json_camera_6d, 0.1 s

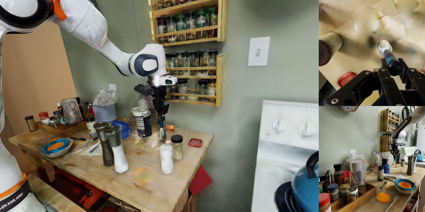R 10 57 822, 9 95 31, -46 -24 86, 22. Camera 467, -9 -94 -32
{"arm": {"position": [0.010, 0.057, 0.822], "rotation": [-0.886, 0.216, -0.410, -0.455, -0.239, 0.858], "gripper": 0.022}}

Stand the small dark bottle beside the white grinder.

{"arm": {"position": [0.010, 0.052, 0.822], "rotation": [-0.888, 0.213, -0.408, -0.453, -0.247, 0.857], "gripper": 0.000}}
